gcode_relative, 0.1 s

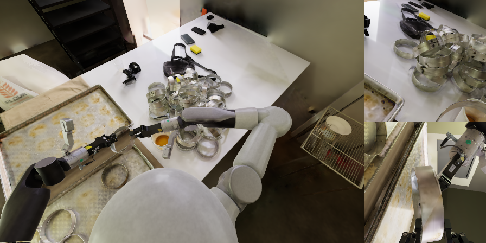R 438 -91 198, 52 83 -19, 6 19 98, 29. L 524 -13 163, 23 -86 -46, -86 -40 31, 3. Camera 68 -42 807, 38 -36 -85, -68 -73 0

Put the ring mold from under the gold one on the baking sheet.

T1 G91 G1 X0.6 Y-1.0 Z-0.6 A-0.1 B0.2 C-0.1 S42.5
T2 G91 G1 X-0.2 Y-0.6 Z1.0 A-0.1 B0.0 C-0.1 S0.0
